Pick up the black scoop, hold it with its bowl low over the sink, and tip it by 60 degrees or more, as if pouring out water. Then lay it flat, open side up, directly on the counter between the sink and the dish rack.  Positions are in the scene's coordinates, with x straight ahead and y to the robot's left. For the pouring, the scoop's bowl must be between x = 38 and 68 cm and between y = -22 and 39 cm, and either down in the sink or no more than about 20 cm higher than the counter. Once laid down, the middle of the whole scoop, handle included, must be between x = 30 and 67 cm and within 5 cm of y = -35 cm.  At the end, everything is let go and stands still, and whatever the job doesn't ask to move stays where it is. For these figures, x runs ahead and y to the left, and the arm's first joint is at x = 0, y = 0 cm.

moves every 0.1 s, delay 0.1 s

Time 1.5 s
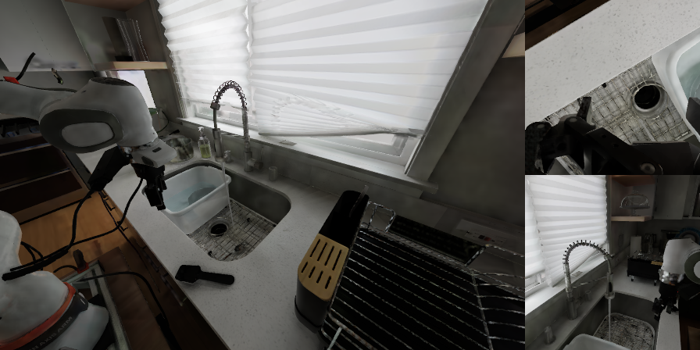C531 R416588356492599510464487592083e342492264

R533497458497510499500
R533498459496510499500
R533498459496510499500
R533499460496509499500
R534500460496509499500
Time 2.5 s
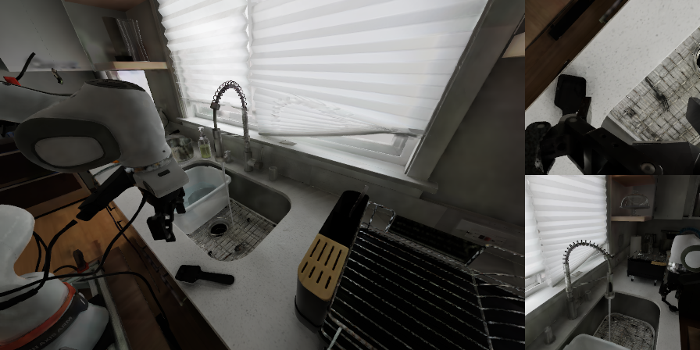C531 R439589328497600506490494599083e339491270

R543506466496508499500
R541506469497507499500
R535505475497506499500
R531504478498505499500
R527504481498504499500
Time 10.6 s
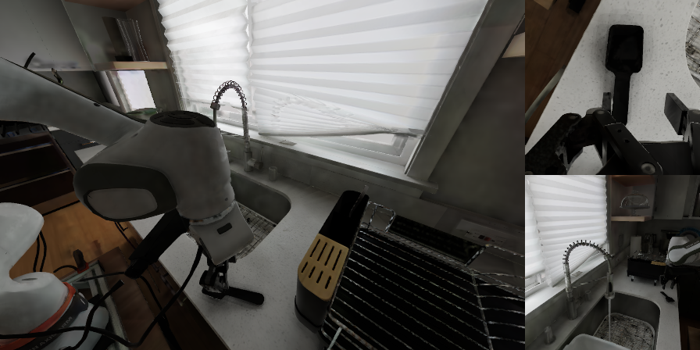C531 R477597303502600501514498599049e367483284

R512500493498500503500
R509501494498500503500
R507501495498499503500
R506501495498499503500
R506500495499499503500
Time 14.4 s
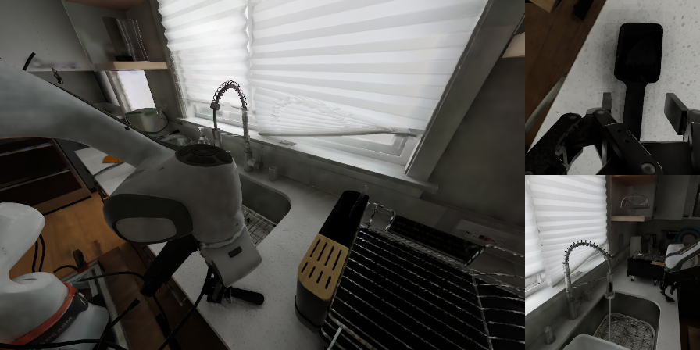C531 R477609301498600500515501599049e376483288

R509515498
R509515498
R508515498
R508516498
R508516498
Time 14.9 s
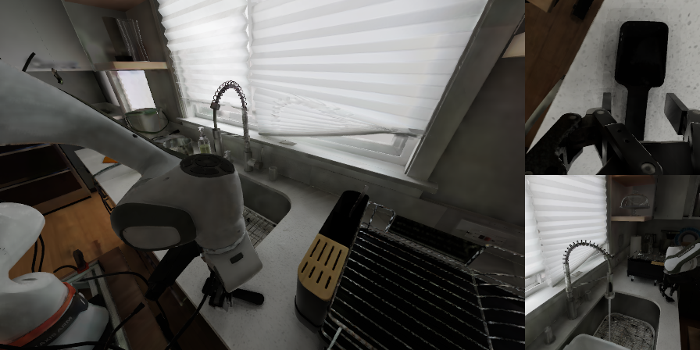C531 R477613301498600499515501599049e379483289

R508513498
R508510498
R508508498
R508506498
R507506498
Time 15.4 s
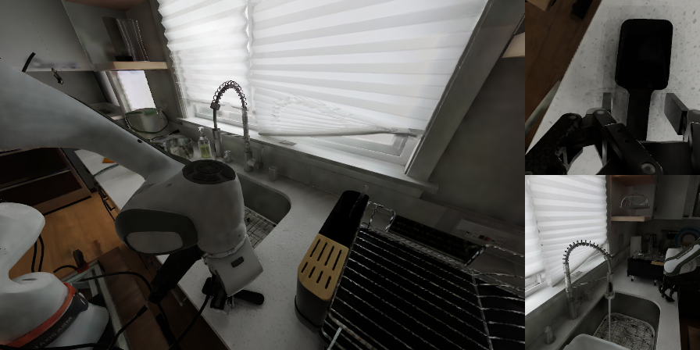C531 R478615301499600499516501599049e381483290

R505504499
R503502500
R502500501
R502498501
R502498501
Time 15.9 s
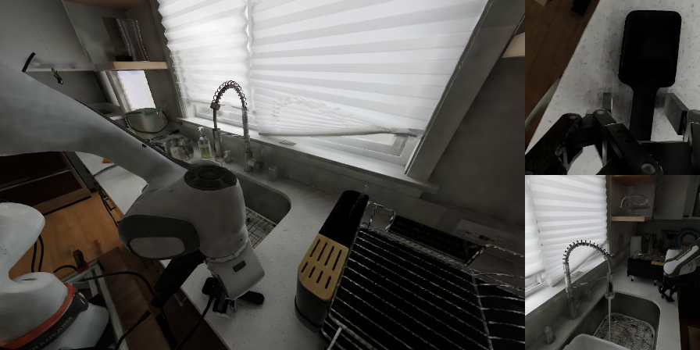C531 R479617300500600499516501599049e383484290

R502498501
R501498501
hold
hold
hold
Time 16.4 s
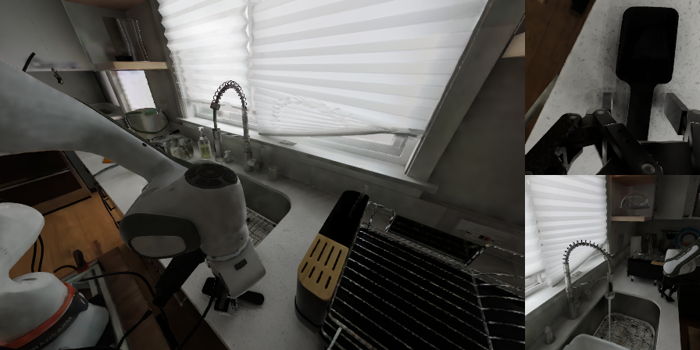C531 R480616301500600499515501599049e383484290

hold
R499500500500501500460
R499500500500501500460
R499500500500501500460
R499500500500501500463
R499500500500501500472
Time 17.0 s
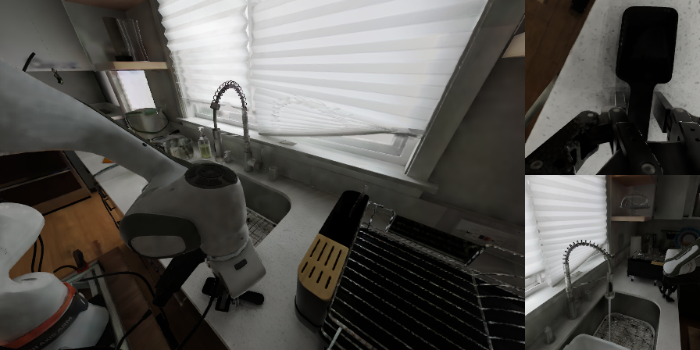C531 R480616301500600499515501599024e383484290

R499500500500501500479
R499500500500501500479
R499500500500501500479
hold
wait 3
R499487502
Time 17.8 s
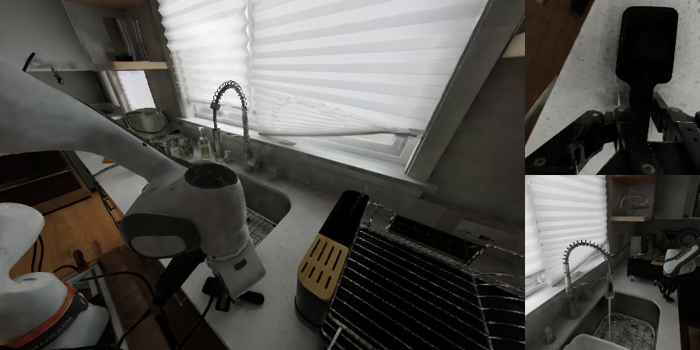C531 R480616301500600499516501599021e382484290

R499474505
R499461517500498500490
R499451528500497500490
R498454539499494500490
R498462543499492500490
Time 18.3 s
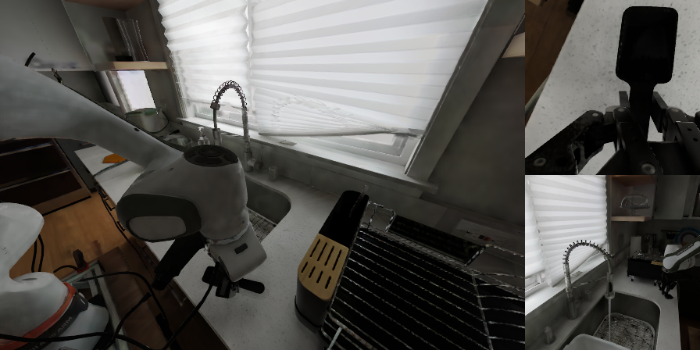C531 R480608306500600501515499599021e379483289

R498472542498491500490
R499480542498490500490
R499485543498489500490
R500487542499489501490
R501489544499488501490
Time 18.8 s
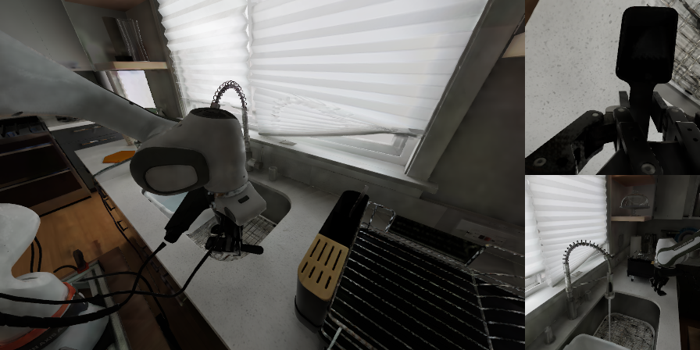C531 R479599322501600501504499600021e375483290

R502491546499487501490
R503494546499487501490
R504497548499487501490
R504498546499488502490
R504499541499489502490
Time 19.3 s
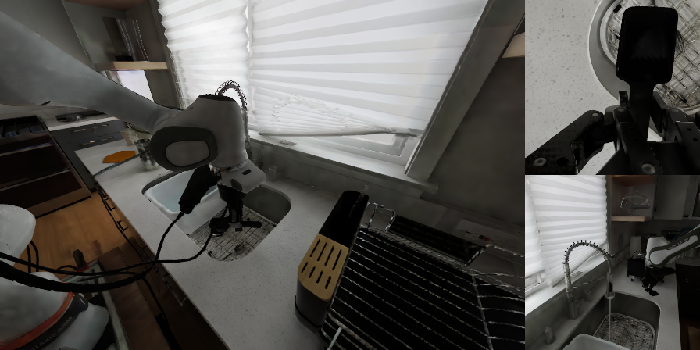C531 R478596339502600501491500600021e377483292

R505499533499491502490
R505499527499493502490
R505499523499494502490
R504499520499495502490
R503499518499496501490
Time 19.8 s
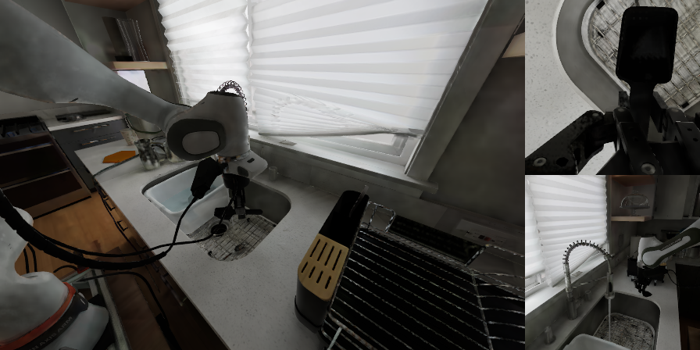C531 R479596350502600500483500599021e381484296

R502499516499497501490
R502499514499497501490
R502499514
R502499513
R502499513
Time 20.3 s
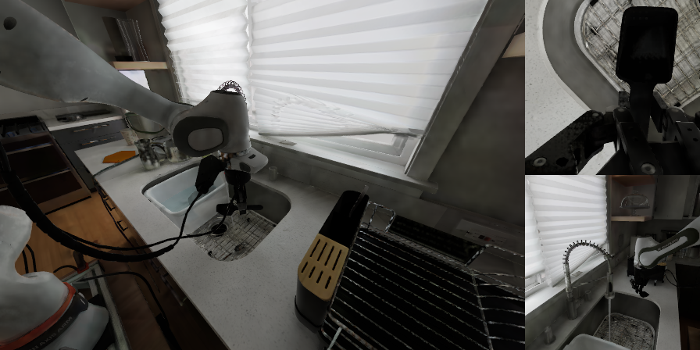C531 R479596355502600500480500598021e383484298

R502499510
R501499507
R501499505
R501498504
R501498504
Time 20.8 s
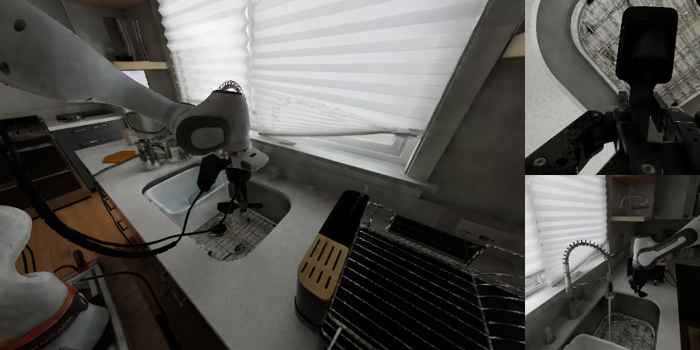C531 R479596357502600500480500598021e384484299

R501498504
R501499504
R501500502
hold
hold
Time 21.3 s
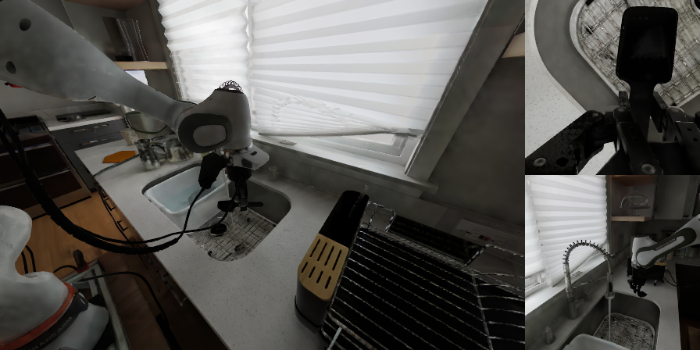C531 R479596358501600499480501598021e384484300

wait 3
R501497498498499494490
R501494498496499488490
R501491498494499480490
R500488498493499474490
R495488497493498472490
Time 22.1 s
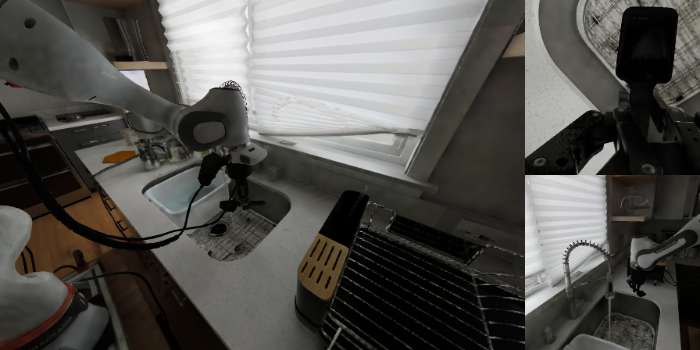C531 R481595358510599494480508598021e383484300

R492487496493498471490
R491487495494498471490
R491487495494498472490
R490488496494497472490
R489489497494497472490
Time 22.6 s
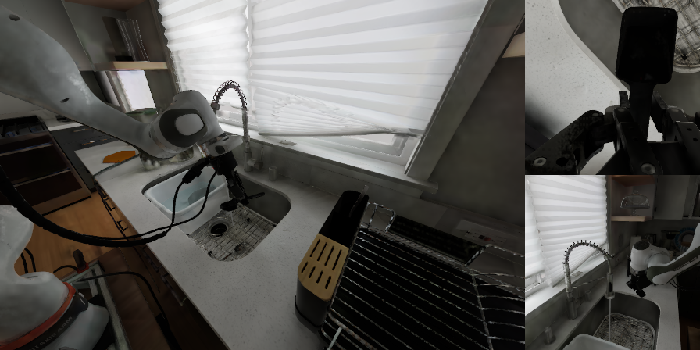C531 R482590358543589482487526596021e375483297

R488490499494496473490
R487491499494496473490
R486491498493497474490
R486490496492498474490
R486490497492498474490
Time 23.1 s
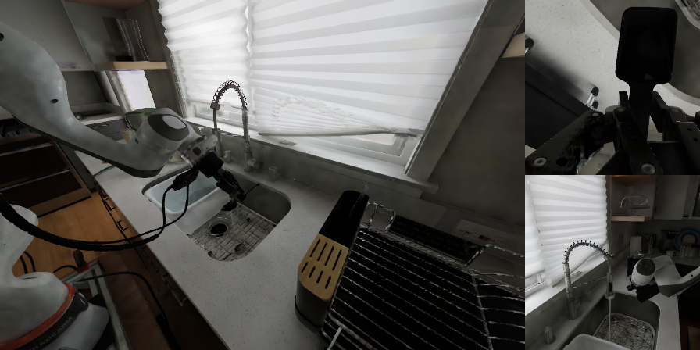C531 R480586359570567475497538592021e369483298

R486490497491497473490
R486492497491497474490
R487495498491497475490
R490500499493497483490
R493505500496497491490
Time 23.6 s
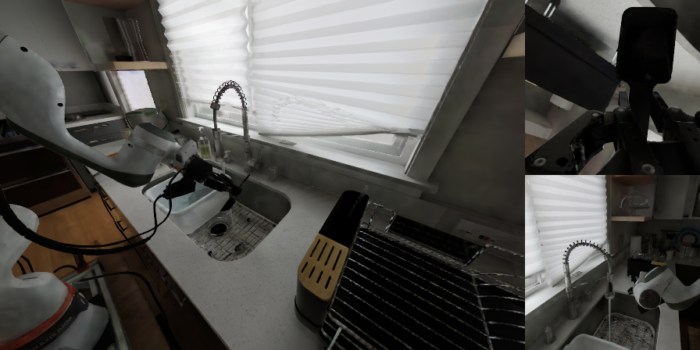C531 R477581359588537469512546588021e367483300

R496506500498497496490
R497506499498497498490
R497505499498497499490
R496506499498497500490
R496506499498497500490
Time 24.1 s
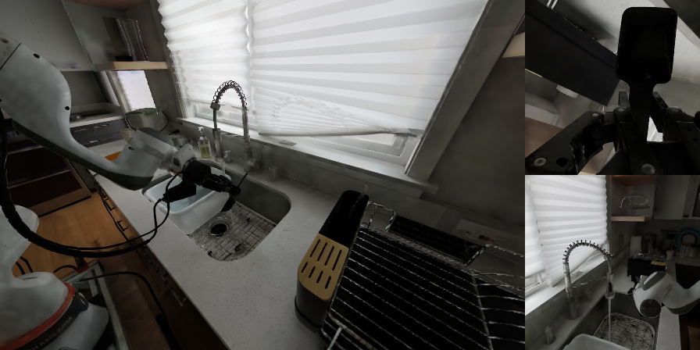C531 R476581359590531469514547587021e368484302

R496505500
R497503501
R498501501
hold
hold
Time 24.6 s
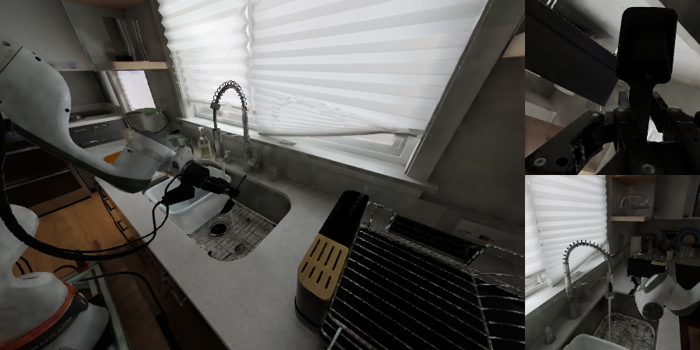C531 R475583359591530470512548587021e368484302

hold
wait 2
R506500496501499507490
R511501491501497514490
R517500485501496520490
R520497479500495524490
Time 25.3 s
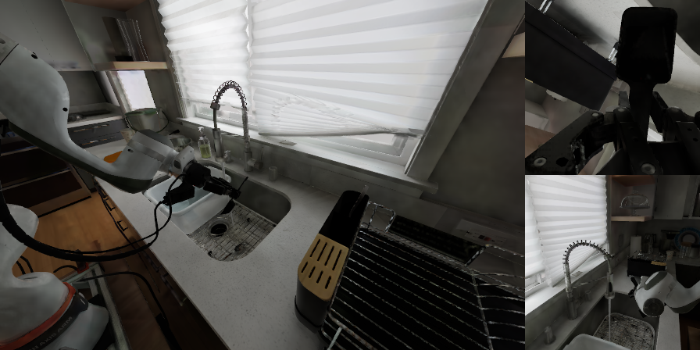C531 R477584359589537473507548588021e367483301

R521495477500494525490
R522495477500494526490
R523496479501493526490
R525498481501493526490
R527499481501492526490
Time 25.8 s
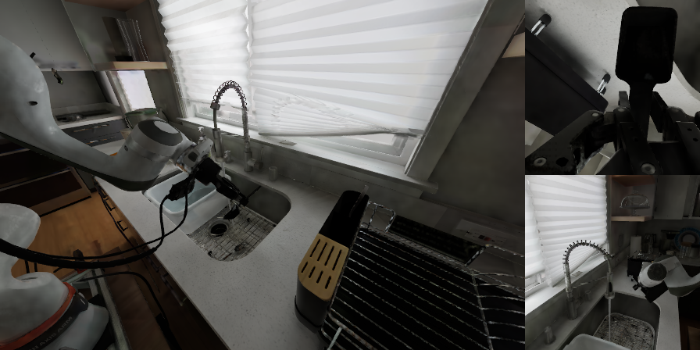C531 R484585350574564478486545588021e365483294

R529501481501492526490
R530504481501492526490
R531508483501491526490
R533513484502491526490
R534517483501491527490
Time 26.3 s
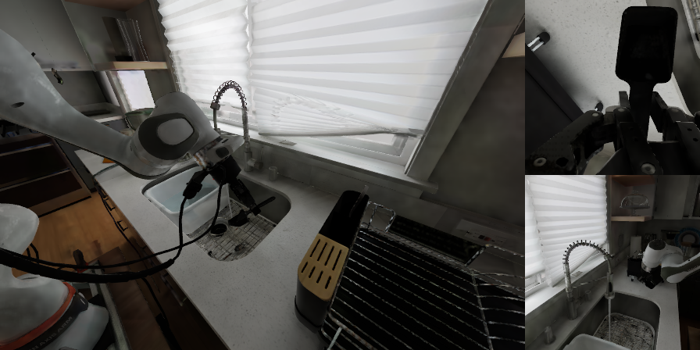C531 R492585340551585485466535587021e370483291

R535523480500492527490
R535528480499492528490
R527522489499494520490
R524528492499494518490
R520534493500494518490
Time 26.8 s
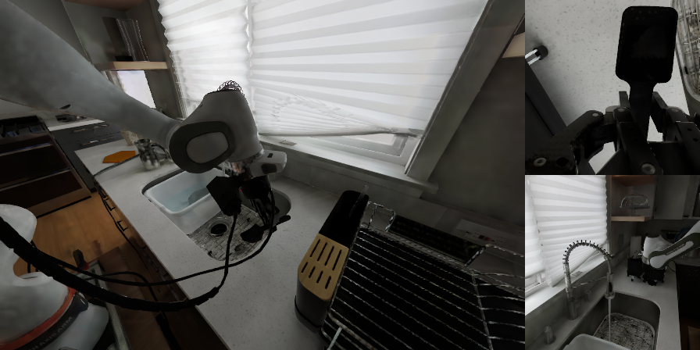C531 R502592331525596489451522584021e384484295

R517536492500495518490
R516537493500496514490
R514535496500497510490
R511532498501498508490
R509527499501498506490
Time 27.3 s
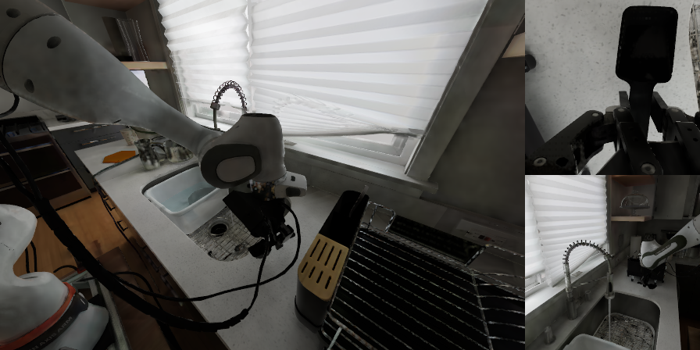C531 R505605328510599490444515582021e396488301

R509518499501499504490
R509514500
R509512501
R508512502
R509512502
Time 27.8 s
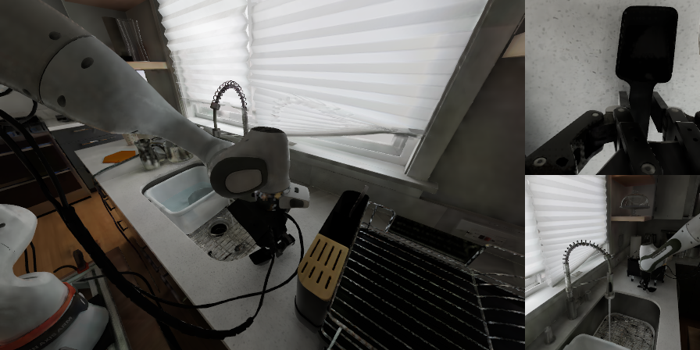C531 R505611327507599489444513581021e401490304

R508512502
R508513502
R508512501
R507510501
R507507501
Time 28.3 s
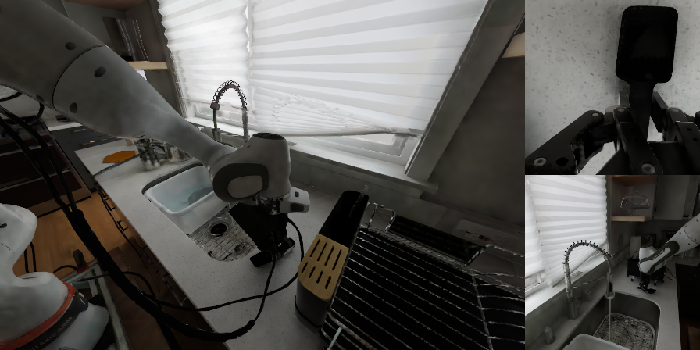C531 R506615327506599488444513581021e403491305

R507504501
R507503501
R507503501
R506503501
R506502501
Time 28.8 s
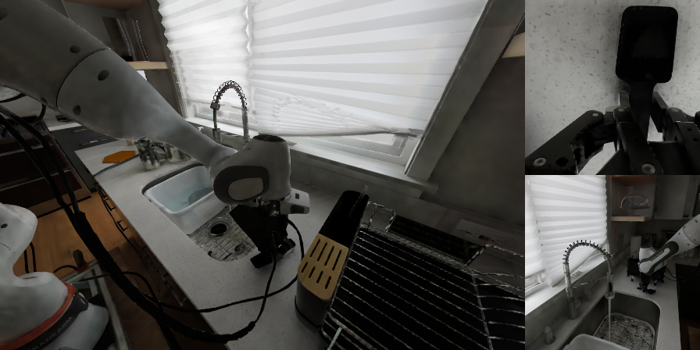C531 R506616327506599489443513581021e404491305

R505502501
R504501502
R502501502
R500501502
R499501502
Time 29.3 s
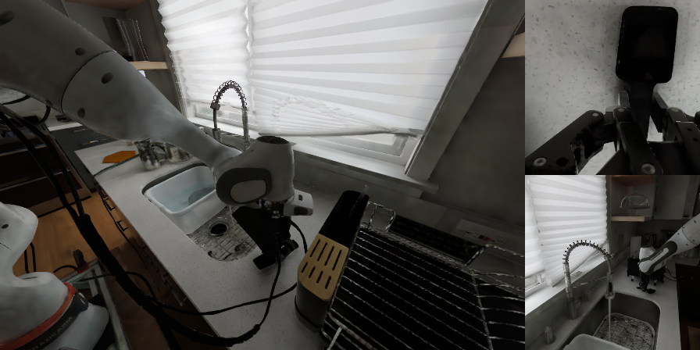C531 R508616327507599490443512581021e405492305

R498501501
R498501500
R498501500
R498501500
R498501500
R498501500
R498501500
R498501500
R498501500
R498501500
R498501500
R498501500
R498500500500500500540
R498500500500500500540
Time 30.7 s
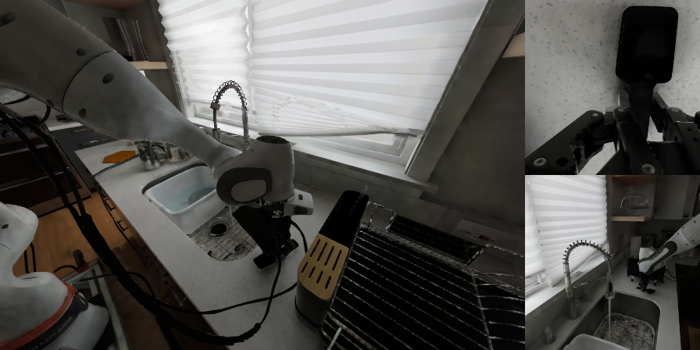C531 R508616327507599491443511581021e405492305

R498498500500500500540
R498496499500500500540
R498480501500500500540
R497463502500500500536
R496445503500500500527
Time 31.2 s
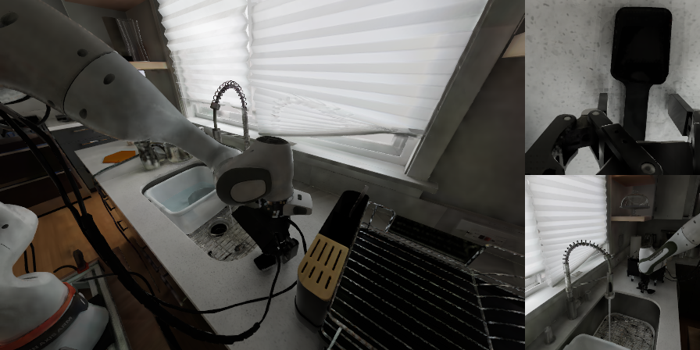C531 R507616328506599491442511581060e404492305

R495431504500500500519
R494428503500500499510
R494432502
R495451500
R496469498
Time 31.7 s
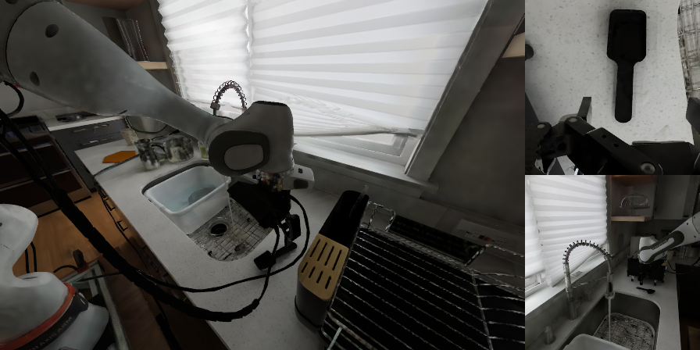C531 R506597330506600492442510581083e397488301

R498483497
R499489496
R500490496
R500490496
R500490497
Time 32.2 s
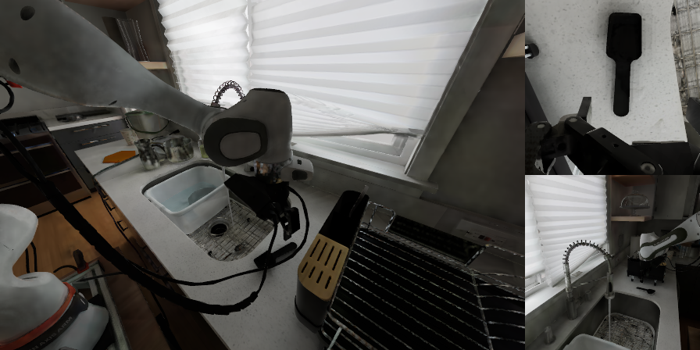C531 R505594330506599492442510581083e394487300

R500492498
R500494498
R500497498
hold
hold
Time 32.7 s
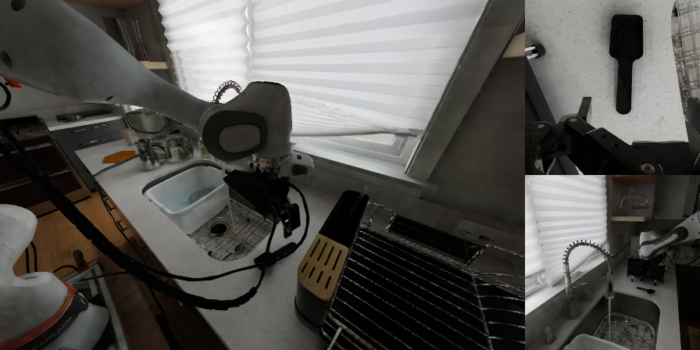C531 R505591330507599491442511581083e394487300

hold
hold
hold
hold
hold
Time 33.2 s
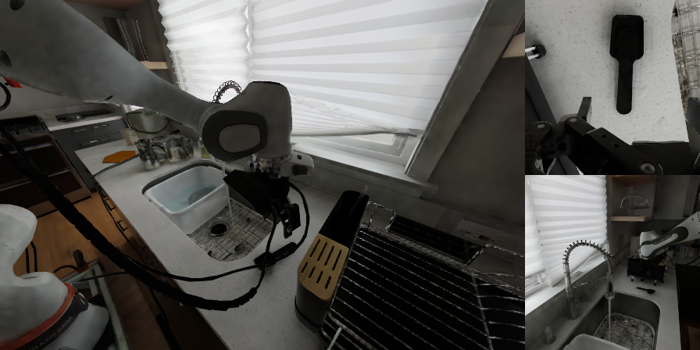C531 R505591330507599491443511581083e394487300

hold
hold
hold
hold
hold
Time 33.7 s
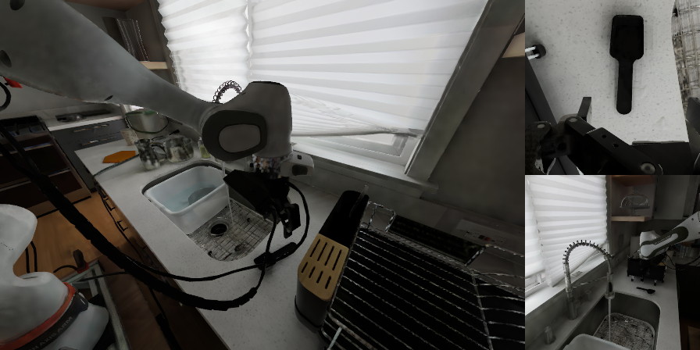C531 R505591330507599491443511581083e394487300

hold
hold
hold
hold
hold
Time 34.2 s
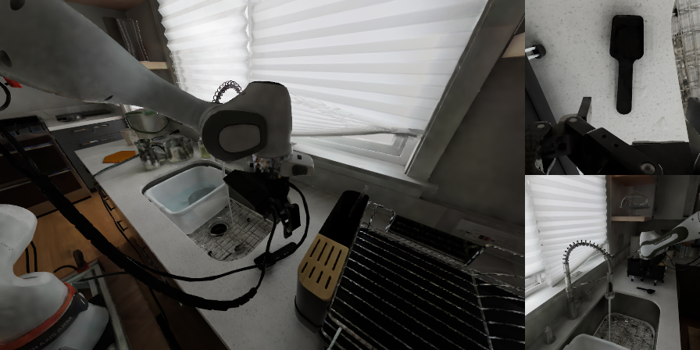C531 R505591330507599491443511581083e394487300

done
